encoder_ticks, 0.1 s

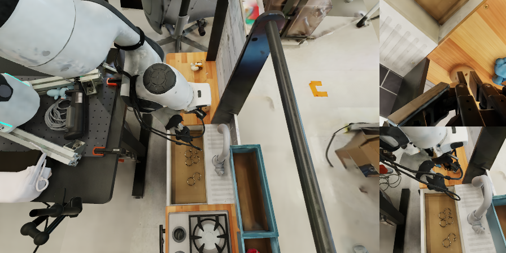R joints -18 49 21 -122 -2 183 -55, 592 82 206, 24 24 -94, -77 63 -4, 13. Camera 592 -215 849, -3 33 -94, 100 8 0
1847,2604,2284,659,2027,4131,1421,13

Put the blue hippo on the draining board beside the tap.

1929,2594,2252,652,2040,4117,1441,54
